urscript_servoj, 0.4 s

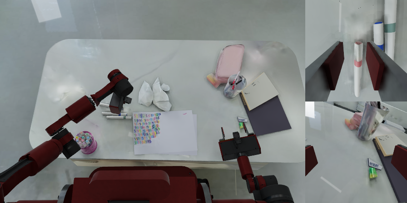R joints 72 -67 -84 -118 16 32 -9, 394 -417 102, 93 2 -36, 12 -95 28, 92. L joints -130 -105 143 -63 -24 98 49, 542 104 41, 0 -1 -100, -97 23 0, 27. Camera -40 -41 1319, 43 -1 -90, -1 -100 0
servoj([1.2615, -1.1746, -1.4609, -2.0540, 0.2828, 0.5511, -0.1594]) # right
rq_move(1) # right
servoj([-2.2712, -1.8281, 2.5000, -1.1033, -0.4218, 1.7190, 0.8562]) # left
rq_move(179) # left

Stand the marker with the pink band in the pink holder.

servoj([-2.2727, -1.8309, 2.4989, -1.0860, -0.4230, 1.7078, 0.8649]) # left
rq_move(182) # left
